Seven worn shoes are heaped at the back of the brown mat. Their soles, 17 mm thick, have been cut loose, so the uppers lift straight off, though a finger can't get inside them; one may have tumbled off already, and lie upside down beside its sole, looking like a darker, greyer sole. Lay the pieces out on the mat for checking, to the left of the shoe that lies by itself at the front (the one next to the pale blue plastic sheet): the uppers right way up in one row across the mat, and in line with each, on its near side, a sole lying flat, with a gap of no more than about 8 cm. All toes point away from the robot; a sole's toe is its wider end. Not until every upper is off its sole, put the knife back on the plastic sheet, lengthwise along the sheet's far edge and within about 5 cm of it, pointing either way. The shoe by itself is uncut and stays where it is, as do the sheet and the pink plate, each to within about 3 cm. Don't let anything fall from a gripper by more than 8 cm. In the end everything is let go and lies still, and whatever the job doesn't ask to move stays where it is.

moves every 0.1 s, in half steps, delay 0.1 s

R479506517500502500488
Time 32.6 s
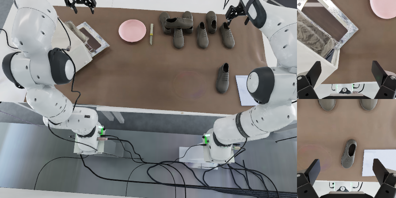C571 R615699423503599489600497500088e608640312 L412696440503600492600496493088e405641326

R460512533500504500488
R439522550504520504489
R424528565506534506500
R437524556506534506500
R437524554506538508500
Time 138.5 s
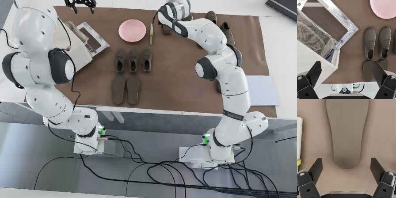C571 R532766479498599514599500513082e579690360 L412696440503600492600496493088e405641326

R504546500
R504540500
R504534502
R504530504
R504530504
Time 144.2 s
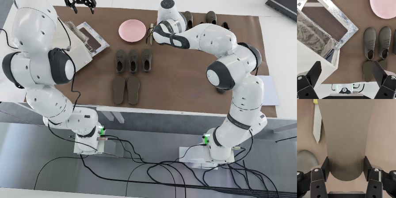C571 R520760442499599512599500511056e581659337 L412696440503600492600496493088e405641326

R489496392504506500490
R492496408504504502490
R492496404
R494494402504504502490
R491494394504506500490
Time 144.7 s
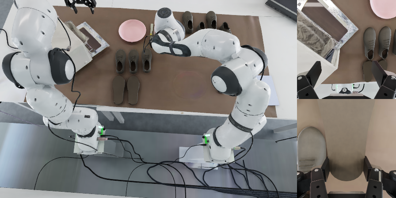C571 R515760427499599512600500509056e582653329 L412696440503600492600496493088e405641326

R494494410504504500490
R492494406
R492494404504504502490
R491496398504506502490
R494496412504504502490
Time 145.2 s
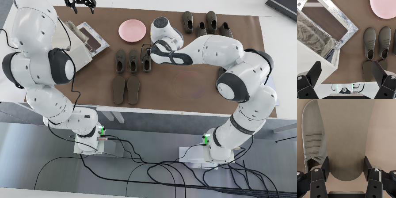C571 R511760412500599511600499508056e583648322 L412696440503600492600496493088e405641326

R494494410504504502490
R494494408504504502490
R492494400506504502490
R494494414506504502490
R496494410506504502490
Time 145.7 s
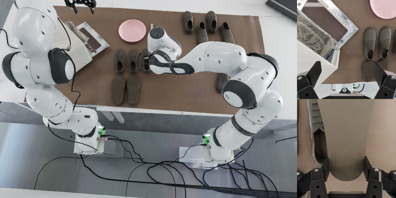C571 R507760396500599511600499506056e585645315 L412696440503600492600496493088e405641326

R496494408504504502490
R494494402504504502490
R497494416506504504490
R494494414506504504490
R496494412506504502490
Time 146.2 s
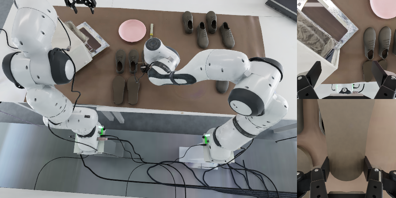C571 R503760381500599511600499505056e587642309 L412696440503600492600496493088e405641326

R494494404506504502490
R497494420506504502490
R497494416506504502490
R498494414506504502490
R496496406504504502490
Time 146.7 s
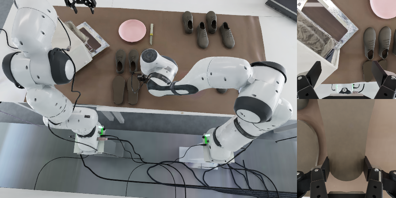C571 R499760366501599511600499503056e588641304 L412696440503600492600496493088e405641326

R499496422504504502490
R501504422504504502490
R501512420504504502490
R498518414504504502490
R500516430506502504490
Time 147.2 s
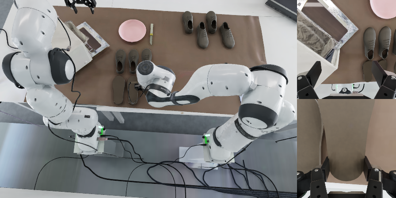C571 R495762351501599510600498502056e589640300 L412696440503600492600496493088e405641326

R505528458506502504490
R513536481506502504490
R516542495506502504490
R512544497
R508542497
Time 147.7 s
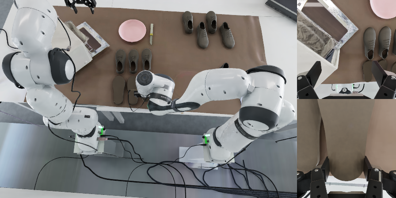C571 R495767346501599512600499502056e588640300 L412696440503600492600496493088e405641326

R506538500
R504532500
R506528502
R506526502
R508526501
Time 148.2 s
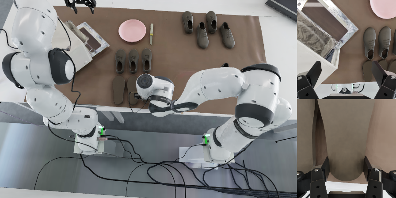C571 R495772345501599512600499502056e585641302 L412696440503600492600496493088e405641326

R508522501
R508516501
R508512501
R508508501
R508506501
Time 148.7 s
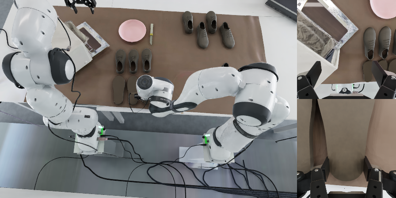C571 R495774345501599512600499502056e584642303 L412696440503600492600496493088e405641326

R508506501
R506502500
R504498498
R502496498
R500494498
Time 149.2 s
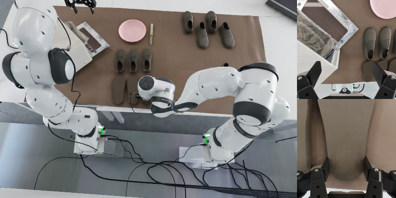C571 R495776346500599513600500501056e584642303 L412696440503600492600496493088e405641326

R502494498
R502494500
R502494500
R502496500
R504498500
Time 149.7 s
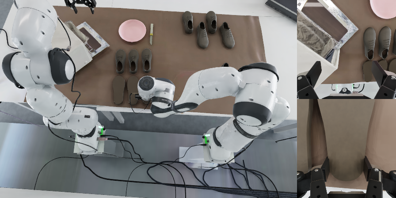C571 R495775346499599513600500501056e585642303 L412696440503600492600496493088e405641326

hold
hold
hold
hold
hold
R500500500498500498514
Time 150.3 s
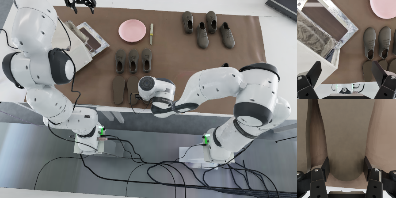C571 R496775345500599514600500501056e585641303 L412696440503600492600496493088e405641326

R500498500498500498513
R498498500498500498513
R498498500498500500508
R502468504
R507438510
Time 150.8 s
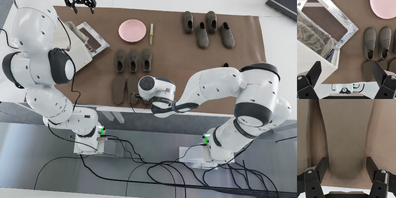C571 R496774346500599514600500501069e586641302 L412696440503600492600496493088e405641326

R524436531
R537444548
R548460561
R543482549494498500500
R547496549492498501500
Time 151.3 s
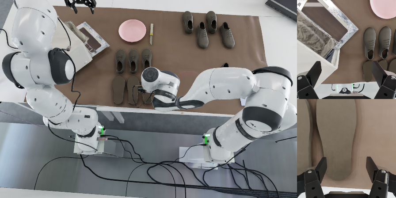C571 R502764356501599516600499500069e592639298 L412696440503600492600496493088e405641326

R549502549492496501500
R556504557490496503500
R547502545492496503500
R547500547492496503500
R547500549492496505500
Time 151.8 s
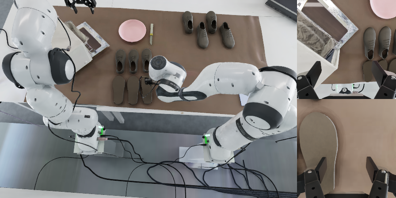C571 R512763368502599514600498501069e594639299 L412696440503600492600496493088e405641326

R554498557492498505500
R545500547492498505500
R545500549492498505500
R545500551492496505500
R548498559492496505500
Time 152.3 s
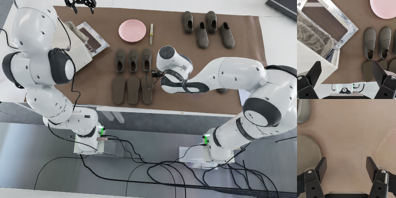C571 R522763379502599513600498501069e596639301 L412696440503600492600496493088e405641326

R537498552492496505500
R536496556492496505500
R536496560492496505500
R541498570492496505500
R532500560492498505500
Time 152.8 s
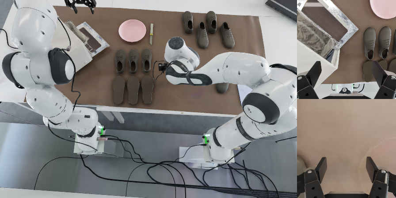C571 R532761390501599512600498501069e598639302 L412696440503600492600496493088e405641326

R532504562490498503500
R532508566490498503500
R535510576490496503500
R526514568490496505500
R527514570490496505500
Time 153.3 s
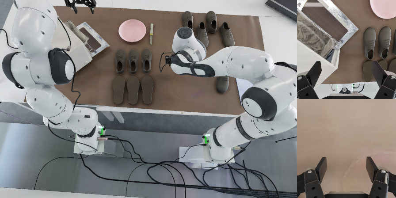C571 R543759401502599510600498501069e598639305 L412696440503600492600496493088e405641326

R529514574490496505500
R535512582490496505500
R529512570492498505500
R531514572492498503500
R531514574492496503500
